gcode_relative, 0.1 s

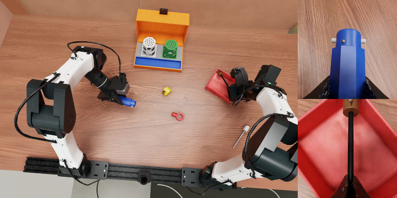R 380 -355 54, 42 17 -89, 35 -94 -1, 5. L 284 115 92, -36 -62 -69, -93 24 26, 32. Camera 56 -8 814, 32 2 -95, 7 -100 1

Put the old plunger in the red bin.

T1 G91 G1 X0.1 Y-0.3 Z0.4 A0.0 B0.0 C0.0 S0.0
T2 G91 G1 X0.0 Y0.0 Z0.0 A0.0 B0.0 C0.0 S0.0
